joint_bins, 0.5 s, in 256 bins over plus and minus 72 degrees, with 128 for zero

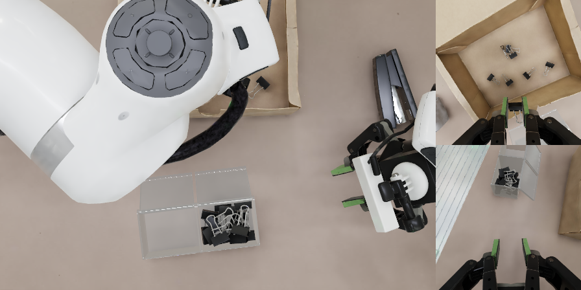R joints 78 -41 -63 -156 -3 136 -84, 329 -188 94, -19 53 -83, 94 34 0, 35. L joints -23 10 -18 -113 8 128 -22, 473 12 121, 11 -4 -99, -36 -93 0, 25. Camera 362 -8 805, 3 -1 -100, 0 -100 1

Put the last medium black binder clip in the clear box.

128 128 128 128 128 128 128 109 120 112 123 106 124 131 95 0
